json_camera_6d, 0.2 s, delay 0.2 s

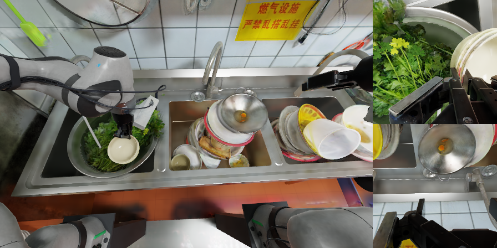R 375 -104 423, -7 -2 100, -100 4 -7, 88. L -237 47 608, -17 64 75, -19 73 -66, 11. Camera 937, 3 -50 -87
{"right": {"position": [0.375, -0.104, 0.423], "rotation": [0.034, 0.999, 0.020, -0.997, 0.036, -0.072], "gripper": 0.088}, "left": {"position": [-0.237, 0.047, 0.608], "rotation": [0.968, 0.252, 0.000, -0.189, 0.729, -0.658], "gripper": 0.011}}

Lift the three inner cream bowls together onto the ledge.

{"right": {"position": [0.375, -0.104, 0.423], "rotation": [0.034, 0.999, 0.020, -0.997, 0.036, -0.072], "gripper": 0.088}, "left": {"position": [-0.291, 0.045, 0.592], "rotation": [0.947, 0.315, -0.070, -0.281, 0.700, -0.656], "gripper": 0.000}}
